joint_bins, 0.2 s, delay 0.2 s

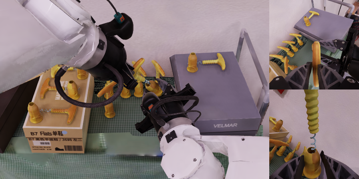R joints 3 -50 -18 -115 71 19 -56, 560 -14 203, 95 28 -11, 29 -76 59, 30. L joints -70 -78 69 -96 -134 24 -24, 508 38 286, 47 -41 -78, -76 -64 -12, 12. Camera 14 5 728, 71 3 -70, 3 -100 -2

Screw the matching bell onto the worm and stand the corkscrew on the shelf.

128 128 128 128 128 128 128 0 138 123 127 140 129 134 122 0
